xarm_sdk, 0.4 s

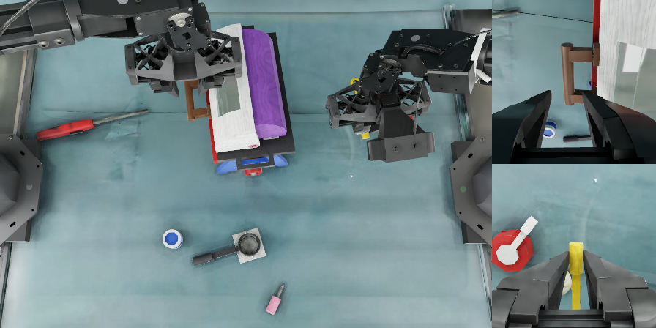R 97 -204 83, -15 -8 -99, -15 99 -6, 11. L 125 91 186, 1 6 -100, 12 -99 -6, 28. Camera -155 2 783, 26 0 -97, 1 -100 0
right.set_servo_cartesian([96.5, -204.3, 83.0, -176.8, -8.9, -172.0])
right.set_gripper_position(144)
left.set_servo_cartesian([125.1, 91.2, 185.7, -176.7, -0.8, 7.0])
left.set_gripper_position(371)

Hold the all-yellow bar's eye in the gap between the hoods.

right.set_servo_cartesian([88.8, -184.3, 60.6, -179.0, -15.1, -153.6])
right.set_gripper_position(0)
left.set_servo_cartesian([125.1, 91.2, 185.5, -176.6, -0.8, 7.0])
left.set_gripper_position(393)
